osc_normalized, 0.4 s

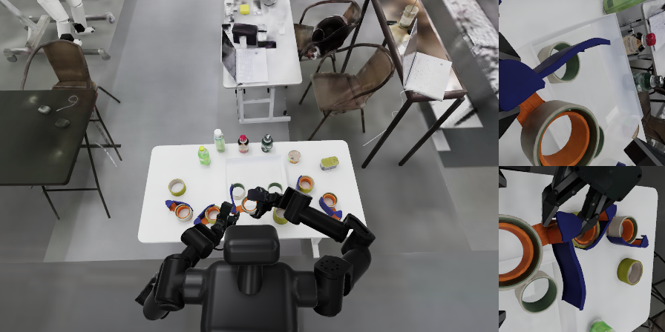R 415 13 188, 20 64 -74, 98 -10 17, 106. L 390 105 136, 73 -27 -63, -37 -93 -4, 43. Camera -100 -17 1474, 49 3 -87, 3 -100 -2

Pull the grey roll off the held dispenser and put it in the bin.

[0.001, 0.003, -0.027, -0.003, -0.001, 0.006, -1.00, -0.004, -0.010, -0.005, 0.025, -0.005, -0.020, 1.00]
